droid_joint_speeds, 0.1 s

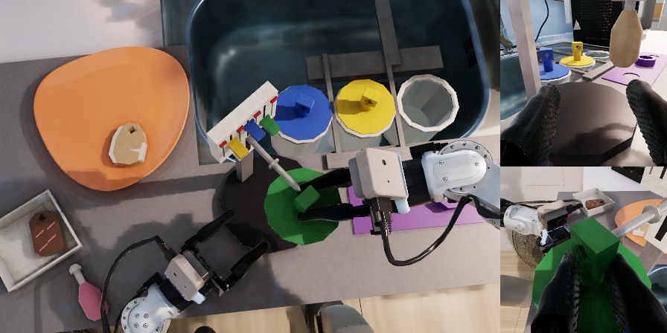R joints -65 -87 57 -18 80 13 45, 259 -55 199, 14 93 -35, 99 -16 -2, 20. L joints -8 32 -22 1 -33 -15 -43, 263 26 77, 43 -90 7, -90 -43 0, 53. Camera 163 45 803, 25 -7 -97, -28 -96 0

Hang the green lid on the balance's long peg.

[-0.10, 0.18, 0.02, 0.14, -0.04, 0.10, -0.01, 0.89, 0.00, 0.00, 0.00, 0.00, 0.00, 0.00, 0.00, 0.31]
